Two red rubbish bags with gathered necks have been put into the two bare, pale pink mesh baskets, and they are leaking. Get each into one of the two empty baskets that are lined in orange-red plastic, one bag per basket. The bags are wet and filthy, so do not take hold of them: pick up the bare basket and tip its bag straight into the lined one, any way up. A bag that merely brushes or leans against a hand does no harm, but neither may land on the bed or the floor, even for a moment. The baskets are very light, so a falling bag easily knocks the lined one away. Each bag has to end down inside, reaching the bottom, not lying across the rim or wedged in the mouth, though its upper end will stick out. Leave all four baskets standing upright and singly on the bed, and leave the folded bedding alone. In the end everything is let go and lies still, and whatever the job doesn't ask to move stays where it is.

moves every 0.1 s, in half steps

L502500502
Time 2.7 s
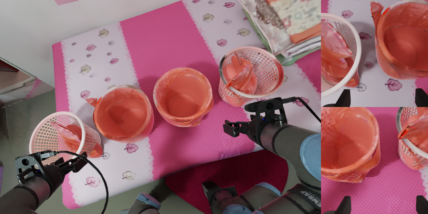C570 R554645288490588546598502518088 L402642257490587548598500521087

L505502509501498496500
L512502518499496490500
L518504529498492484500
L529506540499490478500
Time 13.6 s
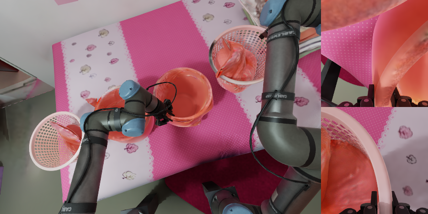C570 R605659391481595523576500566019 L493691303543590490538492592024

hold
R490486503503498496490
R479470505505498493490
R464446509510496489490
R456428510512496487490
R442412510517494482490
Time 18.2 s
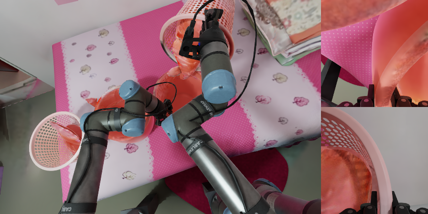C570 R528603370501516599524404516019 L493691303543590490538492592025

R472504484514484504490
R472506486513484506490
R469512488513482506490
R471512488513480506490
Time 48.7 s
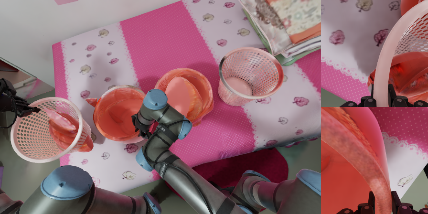C570 R450689285460589478559508420025 L331657312517598512570496429017

L515466510501502508490
L524440515502504514490
L530428518504504519490
L541408522507508525490
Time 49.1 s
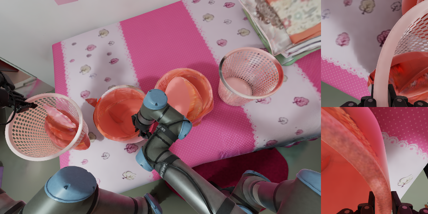C570 R450689285460589478559508420025 L336647315509599513568504427017

L549398527508510531490
L558390530509512536490
L561394528509512536490
L565398527511514536490
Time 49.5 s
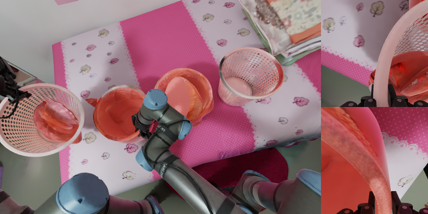C570 R450689285460589478559508420025 L346628320488598519560522423017

L567404527513516536490
L569412528517518537490
L571418528517520537490
L571428526519520535490
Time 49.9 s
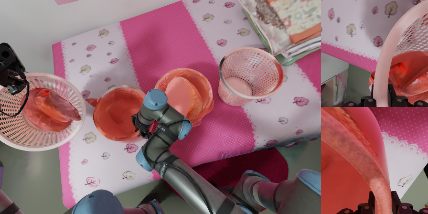C570 R450689285460589478559508420025 L358612325469590531543542420017

L573432526520520533490
L572440522524520530490
L573444524525522528490
L556462518522518519490
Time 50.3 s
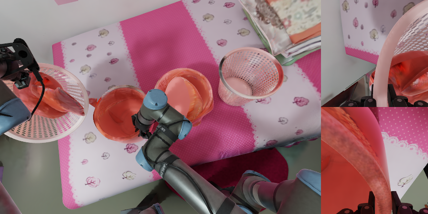C570 R450689285460589478559508420025 L371601330459577548523560423017

L541474514516514512490
L527486508513510508490
L531486508513510508490
L531484508513508508490
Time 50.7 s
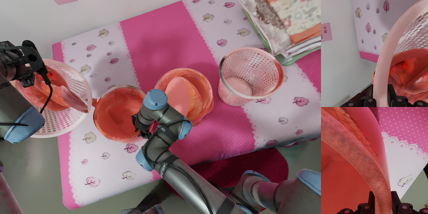C570 R450689285460589478559508420025 L376598331458571557515567427016

L520490505507506505490
L519492507510506503490
L523492507512508504490
L531488508516510504490
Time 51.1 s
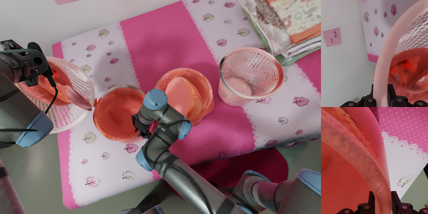C570 R449689285460589478559508420025 L381596333459565564509573432016

L533488509515510506490
L525492507514508504490
L527494508516508504490
L527494508516510502490
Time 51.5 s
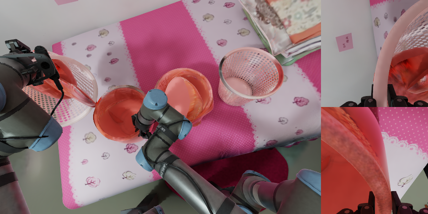C570 R449689285460589478559508420025 L386595334461557572504579439016

L533496509520510501490
L531496508518510500490
L531500508520510499490
L531500510523510497490
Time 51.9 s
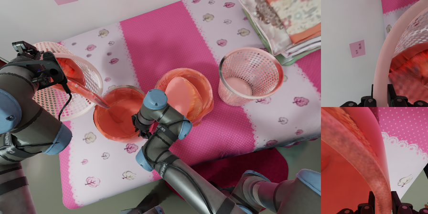C570 R449689285460589478559508420025 L392594336466548581500586449016

L533502511525510493490
L521500507517506496490
L522504505519508495490
L524506505521508491490
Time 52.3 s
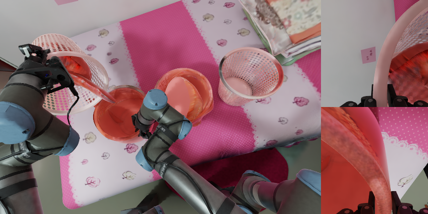C570 R449689285460589478559508420025 L396594338471540587500591459016

L527510508526510487490
L527510508524508485490
L525514507526510483490
L521514507522508485490
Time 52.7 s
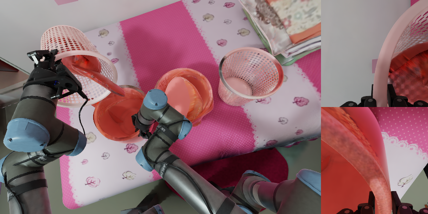C570 R449689285460589478559508420025 L402597339481525595508597476016

L517518508523508483490
L519520509523508479490
L515520506519506480490
L513520506519506480490
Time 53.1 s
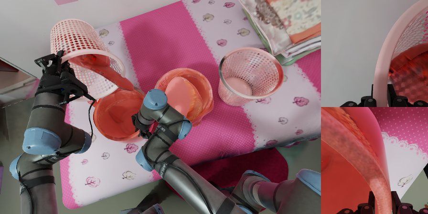C570 R449689285460589478559508420025 L405599340487514598518598489016

L513522508521506477490
L511522508517506480490
L509516493519504495490
L509512481521500509490
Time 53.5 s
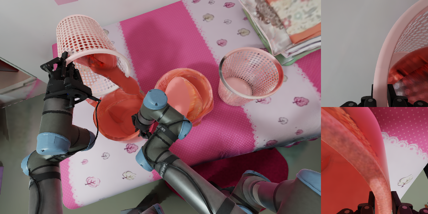C570 R449689285460589478559508420025 L407601341491505599527596498016

L511514477525500511490
L511510477519500511490
L511510475515500508490
L512508471515500508490
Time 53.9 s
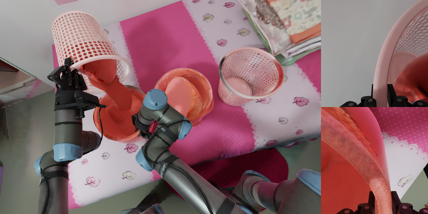C570 R449689285460589478559508420025 L410603335492489599519597513016

L512508473513500506490
L512508473513500506490
L511508479509500505490
L509508477511500506490
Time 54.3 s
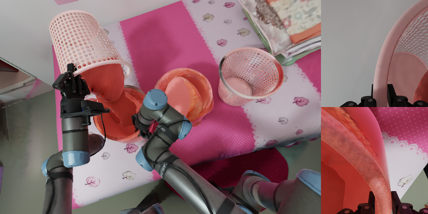C570 R449689285460589478559508420025 L412604331492481598515597520016

L509510475511500506490
L512512471511500506490
L512512473511500506490
L512510473511500506490
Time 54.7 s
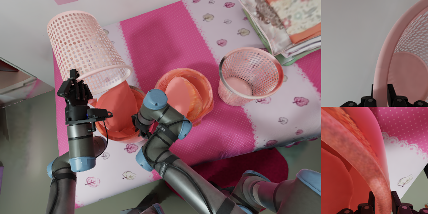C570 R449689285460589478559508420025 L415605326493474596512596527016

L512510473511500506490
L509510479508500503490
L509512479510500503490
L511512477509500505490
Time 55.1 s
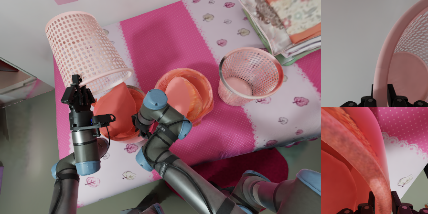C570 R449689285460589478559508420025 L417606321494466594509594534016

L512514473511500506490
L512514473511498506490
L512516473511500506490
L512516473511500506490
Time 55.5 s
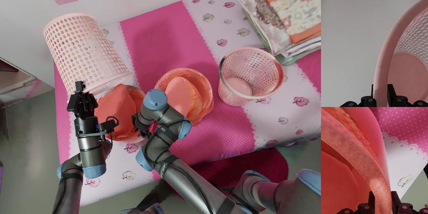C570 R449689285460589478559508420025 L420608316495459591505591541016

L511512481509500505490
L489500490502498500490
L470486498492496497490
L448470499487496494490
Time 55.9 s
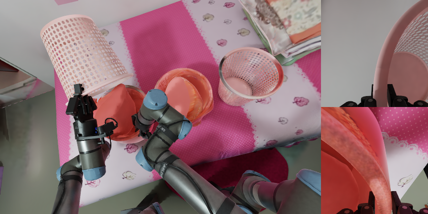C570 R449689285460589478559508420025 L417607314494459591504591541016

L438458498485494494490
L417446499481492491490
L407438497477490491490
L399432498475490491490
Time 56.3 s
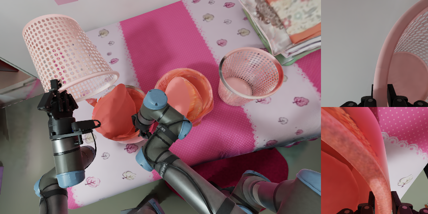C570 R449689285460589478559508420025 L402598314488472595508595529016

L402432497475492491490
L402434497475492489490
L402434497475492489490
L402434497475492489490
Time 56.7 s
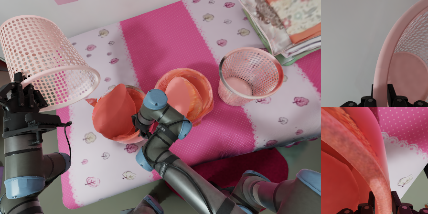C570 R449689285460589478559508420025 L384586314482488598514598514016

L400434496475492491490
L402434497475492491490
L401434499475492491490
L437458500483494492490
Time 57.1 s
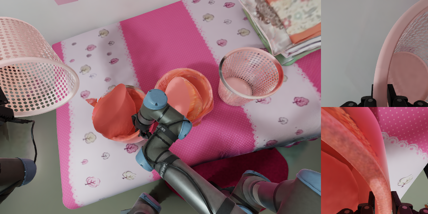C570 R449689285460589478559508420025 L367574314477505597519598500016

L470486500492498497490
L498504500
hold
L498504500
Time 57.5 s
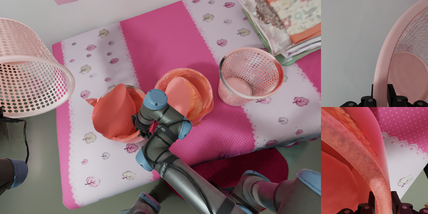C570 R449689285460589478559508420025 L365573313476507597520598498016

L498504500
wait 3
L494504501500500498490
L483510508497498495490
L466524514491496491490
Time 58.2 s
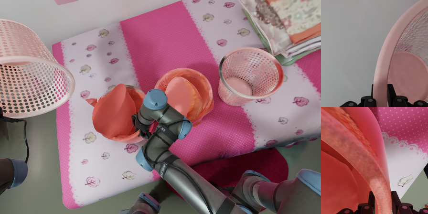C570 R449689285460589478559508420025 L363574314476508597522598497016

L451538522485494488490
L438554528482494483490
L423566530478492481490
L415582531475492478490
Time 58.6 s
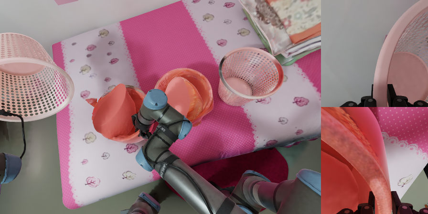C570 R449689285460589478559508420025 L352584319473522594532594487016

L409596530469492476490
L407610528465492473490
L408620524464492471490
L413632516462492469490
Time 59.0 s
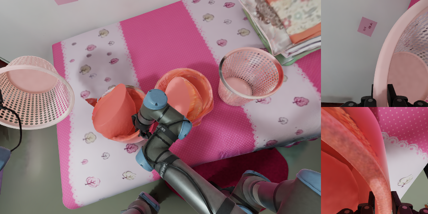C570 R449689285460589478559508420025 L335605324475546585549582470016

L420640511460494468490
L429646502458496468490
L438648494456498468490
L450648483456498466490
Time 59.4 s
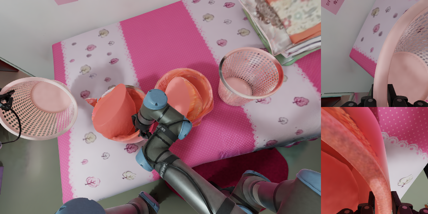C570 R449689285460589478559508420025 L323631324485572568564559452016

L463644475456500466490
L474640468458502466490
L485630464458504466490
L494620459460504466490
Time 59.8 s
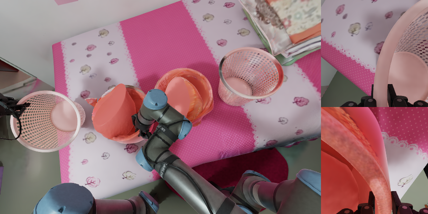C570 R449689285460589478559508420025 L319656318504588547573529439016

L502606456464504469490
L506594456468506471490
L510580457469506474490
L512568459473506476490
